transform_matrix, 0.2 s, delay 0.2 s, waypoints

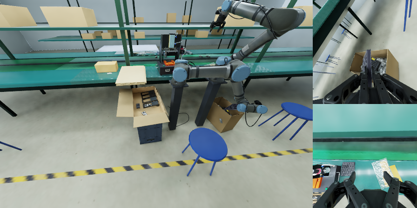R 370 -276 1153, 46 0 -89, -2 -100 -2, 88. L -202 -509 488, 74 -38 -56, -67 -35 -65, 15. Camera -926 608 1254, 77 -13 -63, -17 -99 0
right matrix: 0.888 -0.021 0.459 0.370 -0.026 -1.000 0.004 -0.276 0.458 -0.016 -0.889 1.153; gripper: 0.088
left matrix: -0.057 -0.675 0.736 -0.202 -0.855 -0.348 -0.384 -0.509 0.515 -0.651 -0.557 0.488; gripper: 0.015

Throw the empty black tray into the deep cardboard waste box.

left matrix: -0.082 -0.602 0.794 -0.156 -0.839 -0.388 -0.381 -0.542 0.538 -0.697 -0.474 0.467; gripper: 0.000
